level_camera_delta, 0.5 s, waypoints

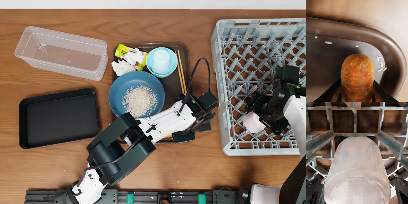R 351 815 231, 6 100 7, 72 0 -70, 79. L 86 886 201, -3 100 -1, 18 0 -98, 27. Camera 907, 0 94 33, 100 1 0

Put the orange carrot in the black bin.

R486428517500500500501 L492405511501497498473
